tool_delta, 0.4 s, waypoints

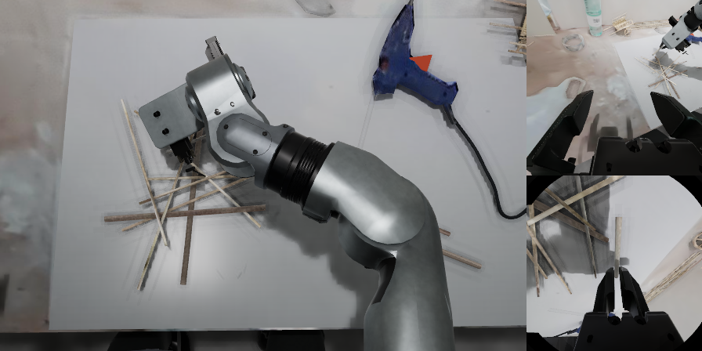R 4 649 193, 2 97 26, -42 -23 88, 6. L -290 532 6, 33 59 73, 93 -8 -36, 82. Camera 688, 8 99 14, 100 -8 0

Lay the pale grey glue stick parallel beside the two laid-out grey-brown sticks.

R501502486500504506494 L500500500
